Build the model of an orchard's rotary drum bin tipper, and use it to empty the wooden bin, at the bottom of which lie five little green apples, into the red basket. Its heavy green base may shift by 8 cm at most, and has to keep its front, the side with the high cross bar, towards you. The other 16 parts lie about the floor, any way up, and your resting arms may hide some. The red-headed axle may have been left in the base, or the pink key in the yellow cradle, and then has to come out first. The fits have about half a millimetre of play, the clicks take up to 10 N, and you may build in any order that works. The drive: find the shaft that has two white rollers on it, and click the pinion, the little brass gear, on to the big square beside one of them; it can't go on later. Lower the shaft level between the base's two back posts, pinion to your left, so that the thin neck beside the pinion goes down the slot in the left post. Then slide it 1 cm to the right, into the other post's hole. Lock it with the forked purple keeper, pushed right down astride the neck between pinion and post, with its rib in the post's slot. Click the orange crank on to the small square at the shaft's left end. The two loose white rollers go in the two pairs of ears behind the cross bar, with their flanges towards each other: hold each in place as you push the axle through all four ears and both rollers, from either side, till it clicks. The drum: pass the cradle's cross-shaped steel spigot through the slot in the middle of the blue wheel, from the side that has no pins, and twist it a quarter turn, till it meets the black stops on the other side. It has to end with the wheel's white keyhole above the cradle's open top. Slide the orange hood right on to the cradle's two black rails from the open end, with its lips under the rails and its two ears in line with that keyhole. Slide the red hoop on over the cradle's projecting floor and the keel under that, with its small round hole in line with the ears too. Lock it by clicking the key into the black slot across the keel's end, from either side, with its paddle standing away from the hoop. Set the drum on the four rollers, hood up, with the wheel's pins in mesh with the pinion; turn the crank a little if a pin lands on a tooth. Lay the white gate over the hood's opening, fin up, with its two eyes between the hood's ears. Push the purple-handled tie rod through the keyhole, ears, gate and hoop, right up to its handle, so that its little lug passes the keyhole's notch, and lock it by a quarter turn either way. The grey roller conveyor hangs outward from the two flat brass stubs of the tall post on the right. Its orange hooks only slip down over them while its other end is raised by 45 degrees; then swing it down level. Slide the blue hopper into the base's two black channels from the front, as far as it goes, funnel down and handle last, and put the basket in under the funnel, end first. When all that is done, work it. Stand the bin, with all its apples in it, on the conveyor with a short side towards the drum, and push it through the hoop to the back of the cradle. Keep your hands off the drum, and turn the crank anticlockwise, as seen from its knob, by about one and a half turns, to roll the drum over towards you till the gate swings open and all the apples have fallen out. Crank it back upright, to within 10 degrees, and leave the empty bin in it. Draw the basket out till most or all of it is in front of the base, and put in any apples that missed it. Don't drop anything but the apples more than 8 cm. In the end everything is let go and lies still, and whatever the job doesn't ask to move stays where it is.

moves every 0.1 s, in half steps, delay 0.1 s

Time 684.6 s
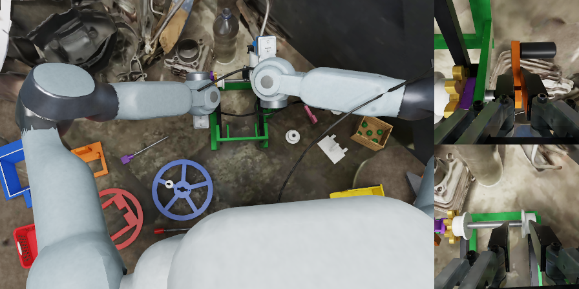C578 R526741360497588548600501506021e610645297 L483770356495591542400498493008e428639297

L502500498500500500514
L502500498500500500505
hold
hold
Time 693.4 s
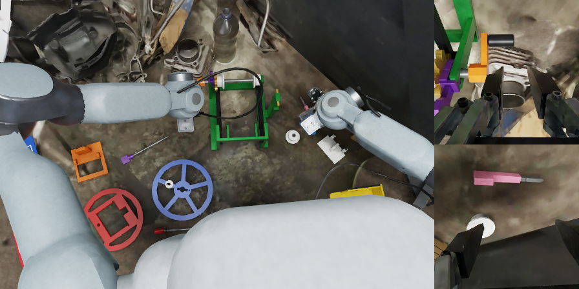C578 R583774346514591539438478575075e629666258 L474759351495591542400498493024e415631293

R538512495505508466500e460542499
R535506491504508470500e462538497
R527500490504510474500e464534497
R521496490504510476500e466530497
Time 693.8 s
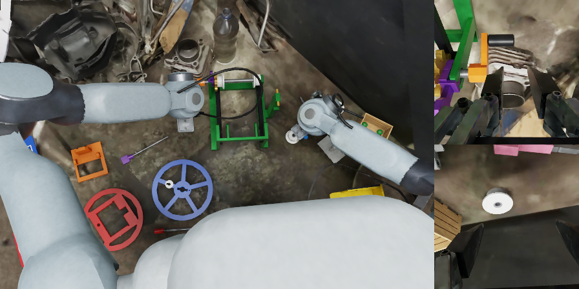C578 R593775346542581541438493578075e620676258 L474759351495591542400498493024e415631293

R515496491504508480500e468526498
R513496489503508484500e474522496
R511496491503508486500e480516496
R507498492503506490500e484512499
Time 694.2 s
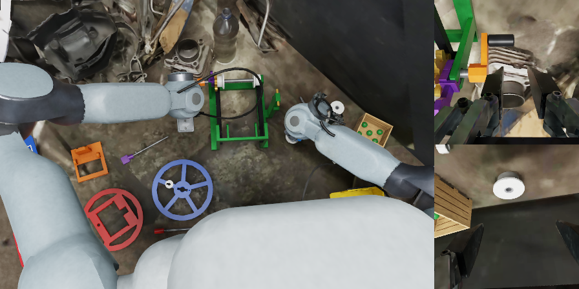C578 R596773344555573541441499581075e614680257 L474759351495591542400498493024e415631293

R504500494e492506497
R504502494e498502498
hold
hold
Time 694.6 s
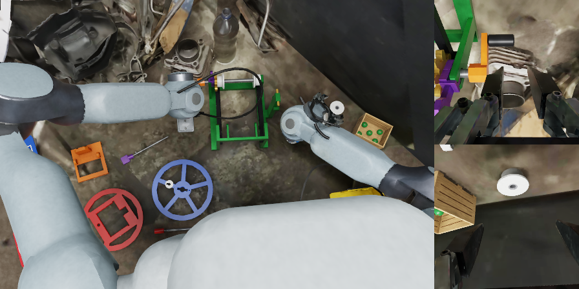C578 R596773343558571541443500582075e612682257 L474759351495591542400498493024e415631293

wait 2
R502516500
R502530500
R500532498
R500522498e481518483
R500518498e481520481
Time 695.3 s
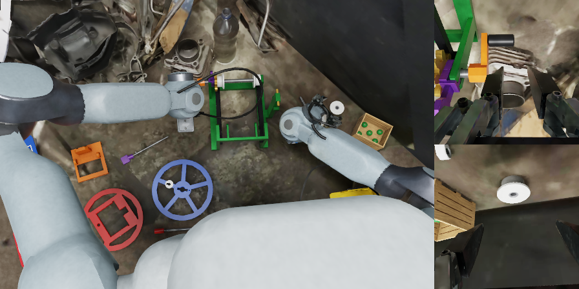C578 R597778344558571541443500582075e610684257 L474759351495591542400498493024e415631293

R500520496
R502518498
R500516500
R500516500e483514487
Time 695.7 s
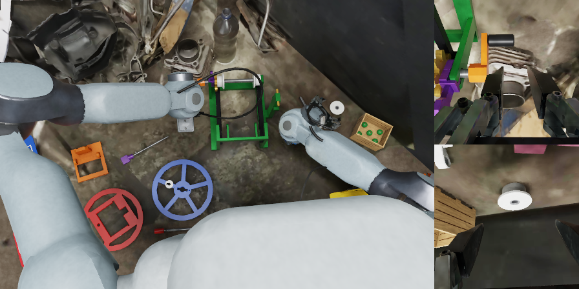C578 R597781343558571540443500582075e607686254 L474759351495591542400498493024e415631293

R500516500e481516483
R498512496
R500504498
hold
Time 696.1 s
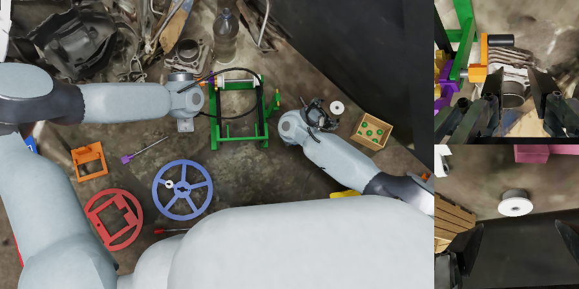C578 R597783343558571540443500582075e605688252 L474759351495591542400498493024e415631293

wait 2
R511516509
R523528514
R529528514
R523520514
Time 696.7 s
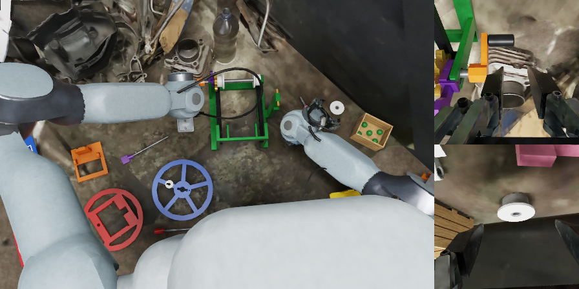C578 R598786344557571541443500582075e604688252 L474759351495591542400498493024e415631293

R517516513e484508499
R513514511e484508497
R512514505
R512512503
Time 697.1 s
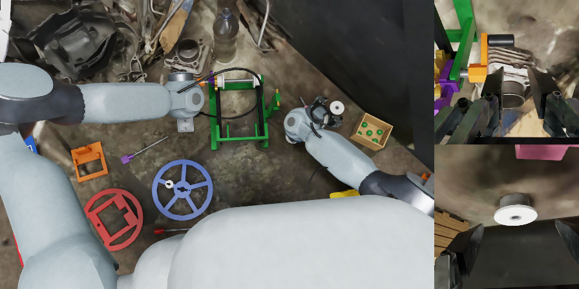C578 R602790347558571541443500582075e601690253 L474759351495591542400498493024e415631293

R508506505
R506506506
R505508510
R507506509
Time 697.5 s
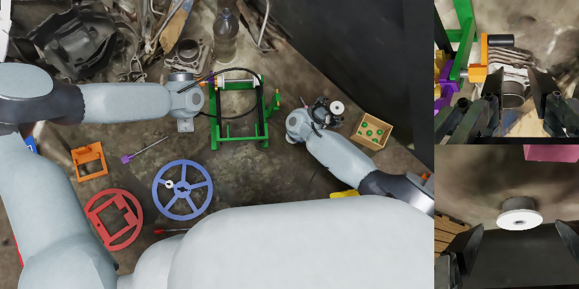C578 R604792348558571540443500582075e601690253 L474759351495591542400498493024e415631293

R504502506502500498460
R500500504502500498460
R498498502500500500460
R500498502500500500460
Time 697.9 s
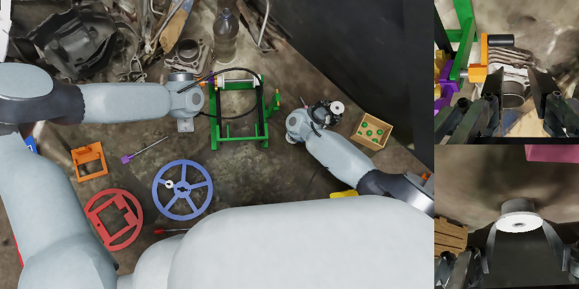C578 R605793348558570541443500582049e600690254 L474759351495591542400498493024e415631293

R500498502500500500460
R500498504500500500460
hold
hold
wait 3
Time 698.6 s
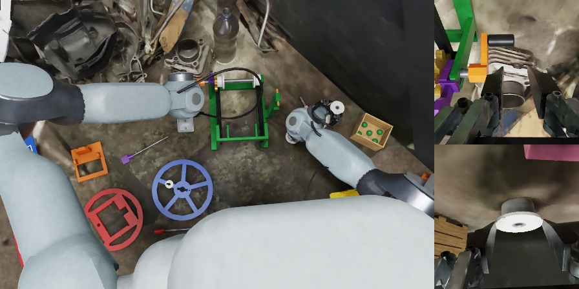C578 R605793349558570541443500582049e600690254 L474759351495591542400498493024e415630293

hold
hold
L479504482500508500518
L459508463500514500518
L444514448500516500513
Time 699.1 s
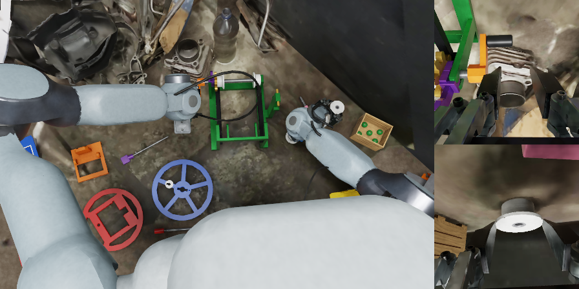C578 R605793349558570541443500582049e600690254 L472759349497590543400498497034e412630292

L452512446500518498500
L452512446500518498500
L452512448500518500500
L452512446498518500500
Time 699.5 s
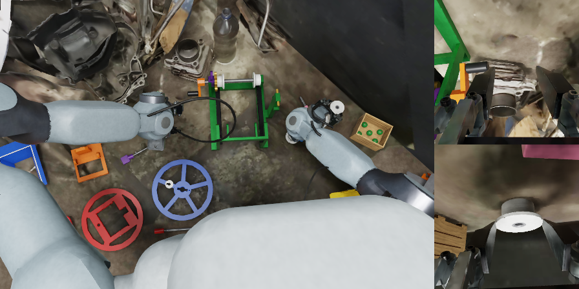C578 R605793349558570541443500582049e600690254 L461762339504590544401499510042e402626284

L454512444498520500500
L454512444500520500500e457492455
L456514443500518498500e459494453
L456516441500518498500
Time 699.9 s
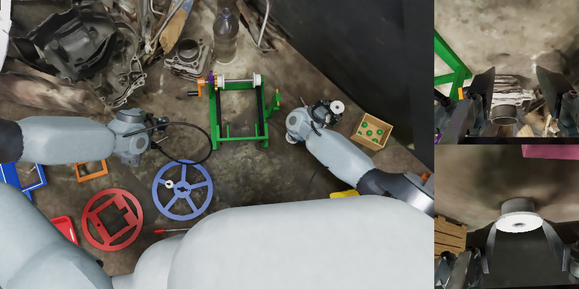C578 R605793349558570541443500582049e600690254 L452764329511590543403499525042e394623276

L456516441500520500500
L458514443500520500500
L460514443500520498500
L462514441500522498500
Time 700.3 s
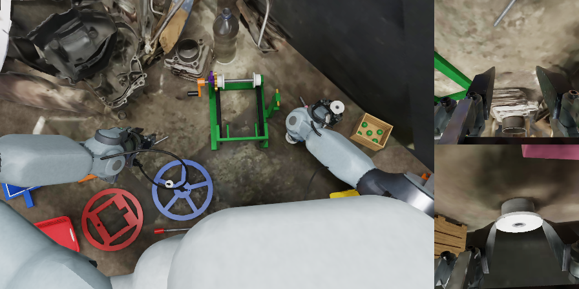C578 R605793349558570541443500582049e600690254 L444767317518589541408500540042e388621268

L460516441500522500500
L462516441500522500500
L464516441500522500500e481498462
L466516439502522500500e481502464
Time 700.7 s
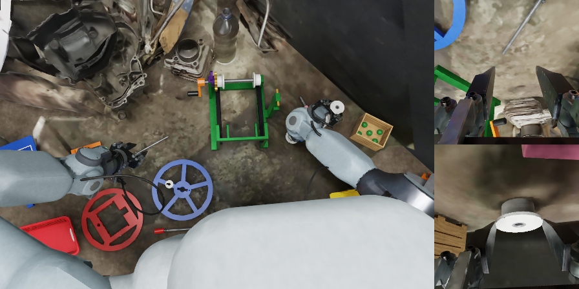C578 R605793349558570541443500582049e600690254 L438769305526589538417501555042e384620262

L469518437502522498500
L473520432500524498500
L473520434500526500500
L479520432500526500500
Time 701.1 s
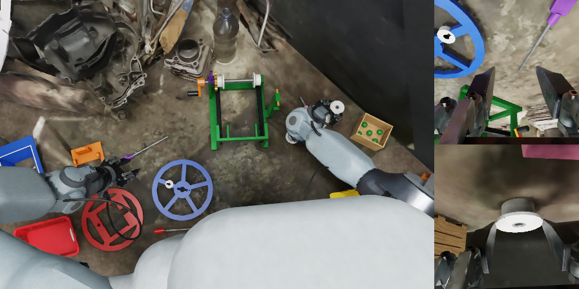C578 R605793349558570541443500582049e600690254 L433772292534588533428502570042e381620256

L483520431500526500500
L489522429500526500500
L491522429500526500500
L497520432500526500500e498516494
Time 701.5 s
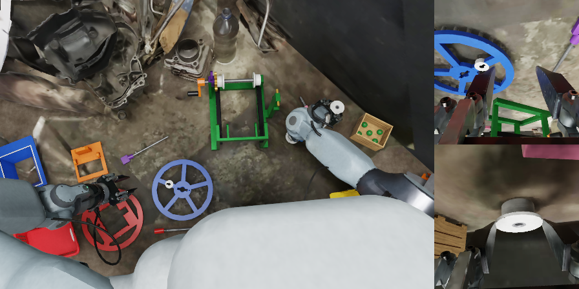C578 R605793349558570541443500582049e600690254 L432776278541587527444502582042e381622255

L501520432500526500500e500518496
L509518434502526498500
L513520435502528498500
L517520433500526498500
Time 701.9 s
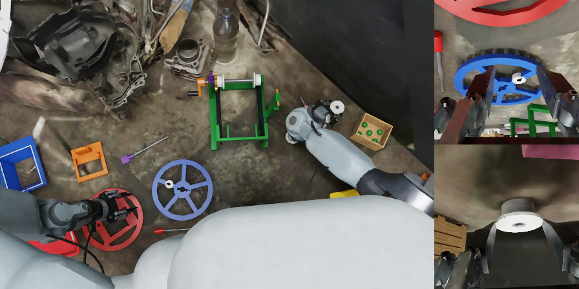C578 R605793349558570541443500582049e600690254 L433780264546587519461501592042e381625256

L519520435500526498500
L511512461500516500500
L513510467500512500500e504512500
L519510465500516500500e506516504
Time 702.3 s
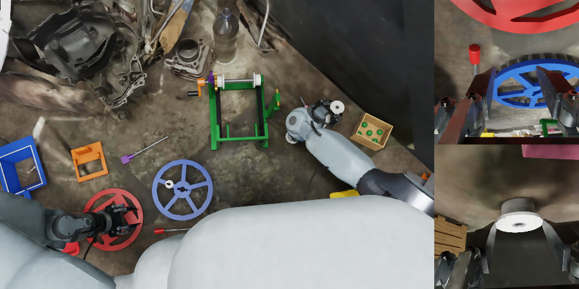C578 R605793349558570541443500582049e600690254 L437783253550586512476501597042e383629258

L521510461500516498500
L513506481500508498500
L509506483500506500500
L511506487502508500500
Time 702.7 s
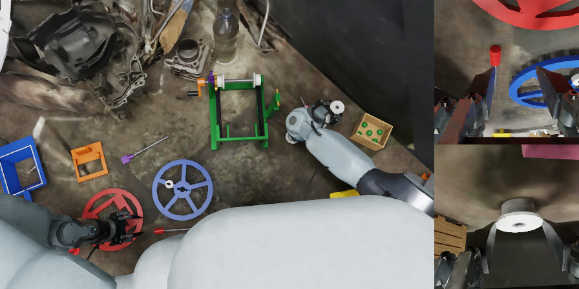C578 R605793349558570541443500582049e600690254 L440784247551586507484501599042e384632259

L511506483500508500500e516512525
L511504485500506500500e518512529
L511502487500506498500
L509502487500506498500
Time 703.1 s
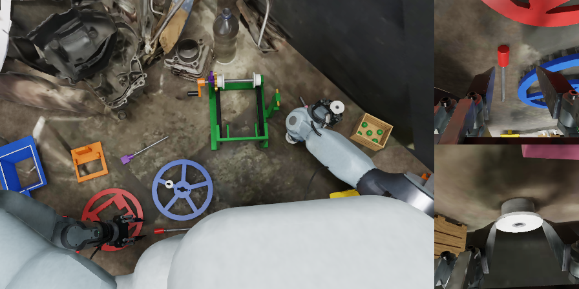C578 R605793349558570541443500582049e600690254 L442785244551586505489500599042e387634263

L507504486500506500500
L505506488e516510523
L505504492e514508521
L503500492
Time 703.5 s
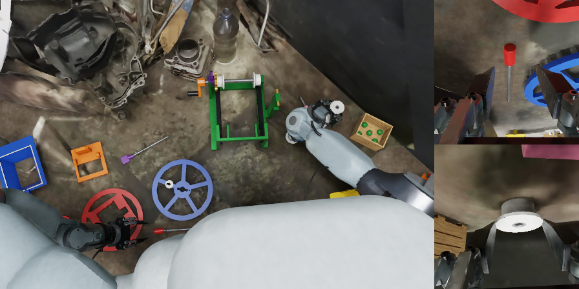C578 R605793349558570541443500582049e600690254 L443786242551586504492500600042e388635265

L500500496
hold
hold
L514518501500502500500
L524532502
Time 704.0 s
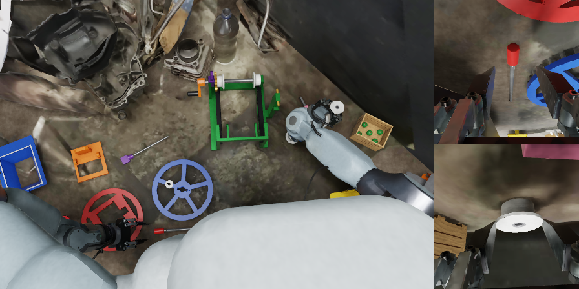C578 R605793349558570541443500582049e600690254 L444786241551586503493500600042e389637266

L524534504
L514530503
L512526503e523526518
L510520505e523522518
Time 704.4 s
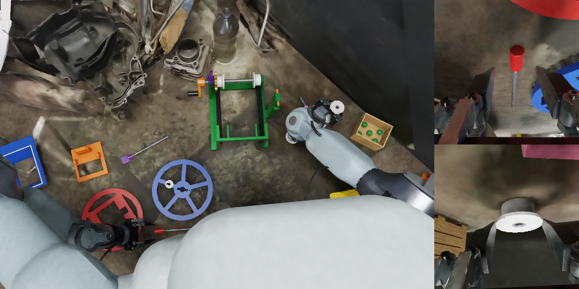C578 R605793349558570541443500582049e600690254 L448792242552586503493500600042e393643268

L508516501
L502516498
L504510502
L506510506
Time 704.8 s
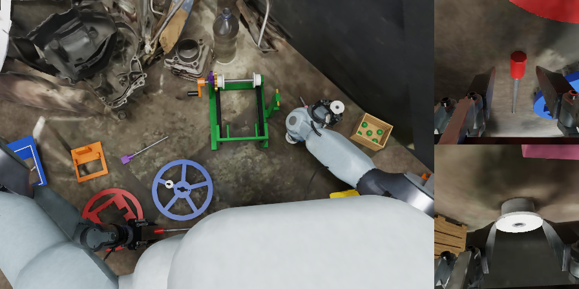C578 R605793349558570541443500582049e600690254 L450795241551586503494501600042e396646270

L508512505
L508512505
L504508504500500500460
L500504504500500500460
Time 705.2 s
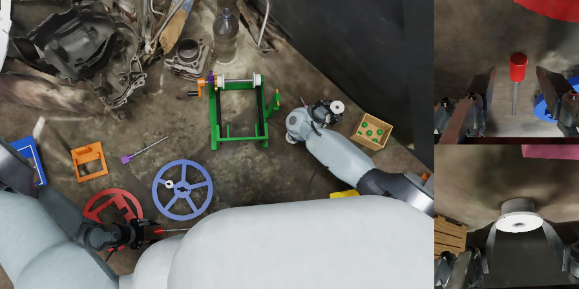C578 R605793349558570541443500582049e600690254 L451797242552586503494500600036e397648270

L500502502500500500470
L500500502500500500486
L500500502500500500486
L500500502500500500486
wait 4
L500472504
L500444506
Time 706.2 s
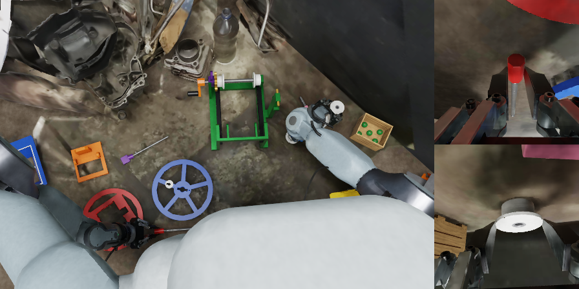C578 R605793349558570541443500582049e600690254 L451796242551586503494500600016e397647270

L502448528514500499490
L504464548526500500490
L500476556530500502490
L500478558530500502490e507496513
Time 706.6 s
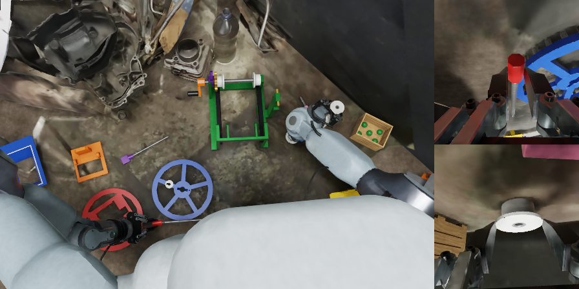C578 R605793349558570541443500582049e600690254 L450788250551585514494487599016e393640270

L499478560530500502490e516500521
L500478558528502502490
L498480558528500502490
L497480562530500502490e519512517
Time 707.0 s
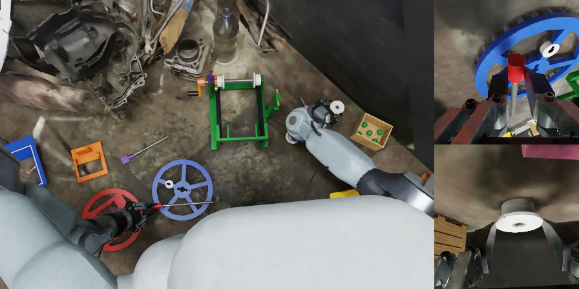C578 R605793349558570541443500582049e600690254 L450784262550581530494469595016e394640272

L499480562530500500490e530518528
L496482558530502502490
L492484556530502504490
L497482560530502502490e529524518
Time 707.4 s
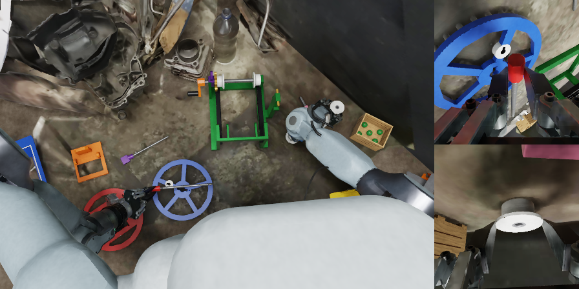C578 R605793349558570541443500582049e600690254 L449779277549572550495446584016e398643275

L497480564532500502490e536528525
L497484560530502502490
L494486556528502502490
L497482564532500502490
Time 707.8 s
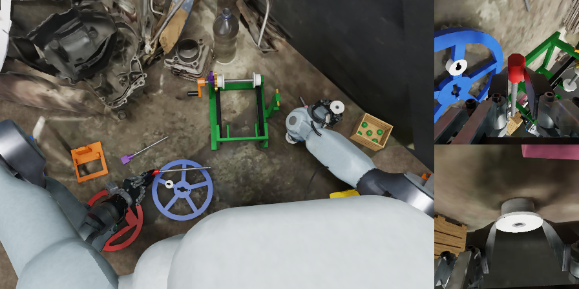C578 R605793349558570541443500582049e600690254 L448775290548560564496429570016e403647277

L499480566532500502490e522528504
L499480562530502502490e524528506
L497480562532502504490
L495482560530500502490
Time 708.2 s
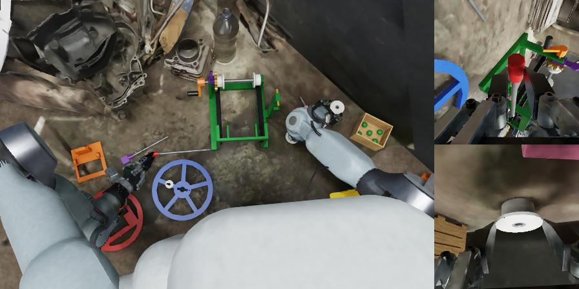C578 R605793349558570541443500582049e600690254 L448770303547545576497415552016e406652277

L499490536518500501490
L500490532516500501490
L500490532518500501490
L499490536518500501490
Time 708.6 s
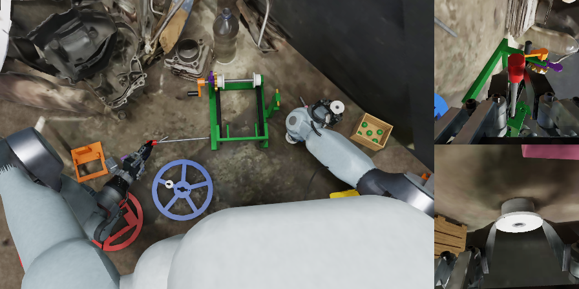C578 R605793349558570541443500582049e600690254 L447767312546534582498408539016e407656276

L498492528514500501490
L499494516508502501490
L505496510506502500490
L509496511506500500490
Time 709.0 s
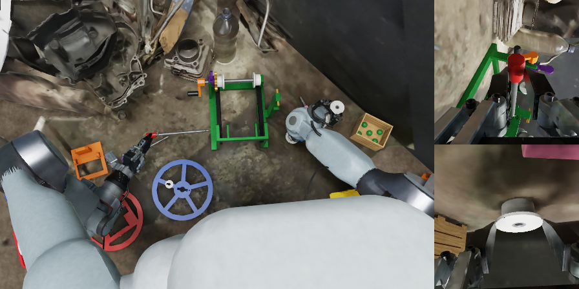C578 R605793349558570541443500582049e600690254 L447766316546528584498405532016e408658275

L513496511506500500490
L511494511506500500490
L509494513506500500490
L509496511506500500490
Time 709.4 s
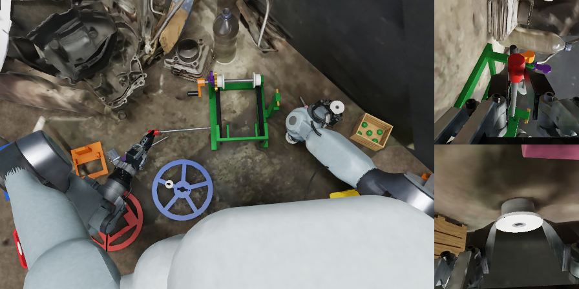C578 R605793349558570541443500582049e600690254 L449765319546525585499404528016e410659275

L508498507
L506498502
hold
hold
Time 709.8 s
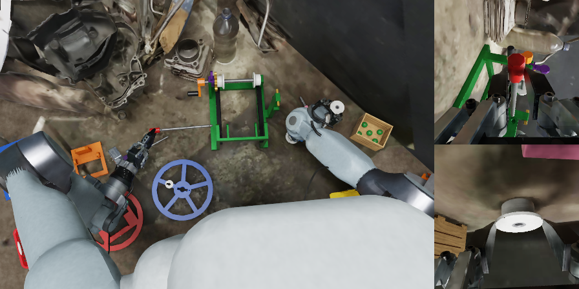C578 R605793349558570541443500582049e601690254 L450765320546523586499404527016e410660275

R498468496
R496438494500502502490
R483430485497506512490
R470438474491508519490
R464442469488510521490
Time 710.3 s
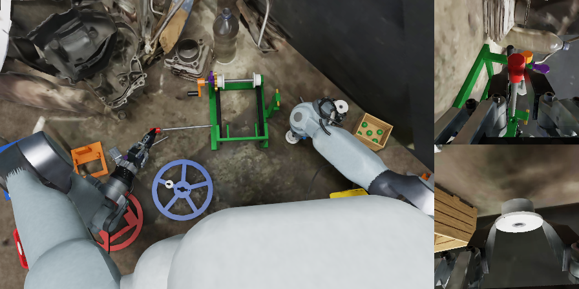C578 R604783345557574536446501584049e607687252 L450765320546523586499404526016e410660275

R462444469490510521490
R458448469490510521490
R459448465488512521490
R454450468488512521490
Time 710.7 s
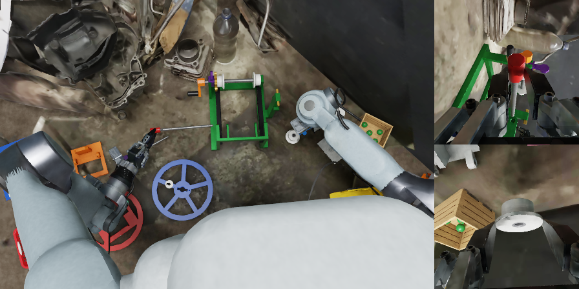C578 R597772337547585523454501589049e613683251 L450765320546523586499404526016e410660275

R454452470488512523490
R450456470486512523490
R463448481489510517490e560408579
R447456480489510519490
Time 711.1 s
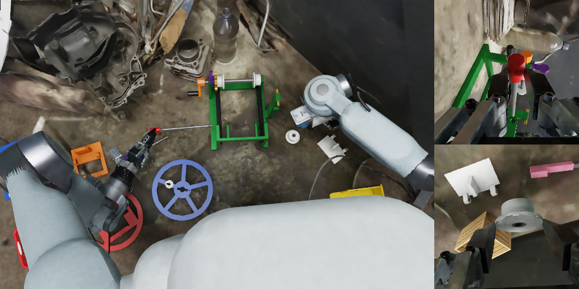C578 R588765330535593511462504593049e621674258 L450765320546523586499404526016e410660275

R446462478488512521490
R441466480486512521490
R441468480486514521490e508472527
R441472484488514521490
